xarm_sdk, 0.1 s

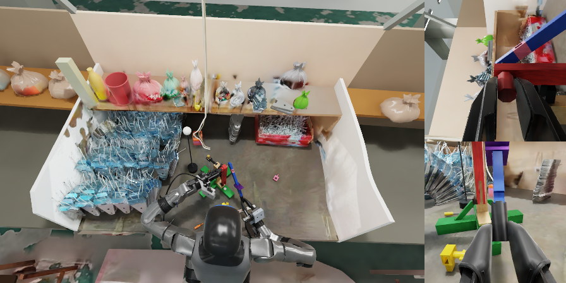R 223 -94 105, 81 58 10, 58 -81 1, 15. L 293 26 255, 57 -82 2, 2 -1 -100, 16. Camera -134 31 1120, 56 4 -83, 7 -100 1
right.set_servo_cartesian([222.7, -94.1, 104.7, 3.0, -84.1, -147.6])
right.set_gripper_position(154)
left.set_servo_cartesian([293.2, 26.0, 254.5, -89.1, 0.5, -145.5])
left.set_gripper_position(165)

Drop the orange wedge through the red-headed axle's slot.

right.set_servo_cartesian([220.3, -89.7, 103.6, 2.7, -84.2, -147.0])
right.set_gripper_position(0)
left.set_servo_cartesian([293.1, 25.9, 254.5, -89.1, 0.5, -145.6])
left.set_gripper_position(0)
